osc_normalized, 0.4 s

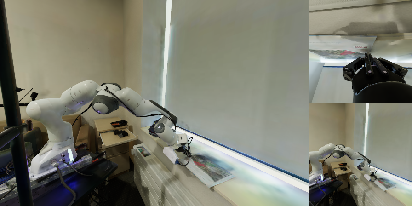R 706 437 18, 44 57 -70, -79 62 0, 9. Camera 782 -301 481, -43 89 -13, 90 44 2

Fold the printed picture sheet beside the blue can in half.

[0.032, -0.012, 0.382, 0.000, 0.000, 0.000, 0.99]
